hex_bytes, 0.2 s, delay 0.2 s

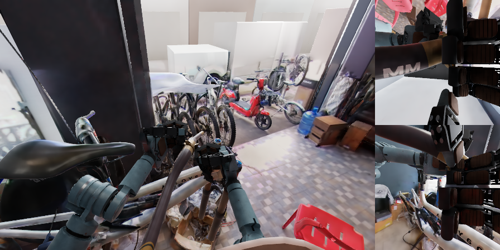R 20 373 399, -100 8 0, -3 -39 -92, 0, tips -69 -89 87, -67 -95 100, -41 -93 87, -14 -81 61, 5 -92 53. L -2 289 434, 95 -21 -21, 27 34 90, 0, tips -71 85 97, -65 97 97, -38 88 76, -12 81 59, 8 92 52. Base. Head -15 31. Camera 1692, 0 53 85, 100 0 0

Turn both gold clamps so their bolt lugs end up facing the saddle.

800800800800800800FFF800800800800800800800800800800800800800800800800800800800800800FFF80080080080080080080080080080080080080080080080080080095CA07
